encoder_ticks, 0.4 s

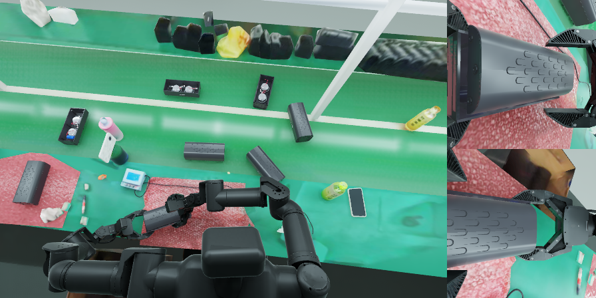R joints 117 -179 -81 -87 -41 31 23, 238 294 71, -24 66 -71, 93 37 3, 107. L joints 0 81 -70 -70 42 -56 -31, 199 379 26, 31 -76 -57, -93 -38 0, 92. Camera 79 12 1280, 39 2 -92, 5 -100 0
3374,15,1127,1055,1581,2406,2307,107,2047,2968,1250,1255,2531,1412,1694,92

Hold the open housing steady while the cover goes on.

3344,59,1101,971,1549,2458,2291,108,2046,2967,1249,1255,2532,1416,1690,108
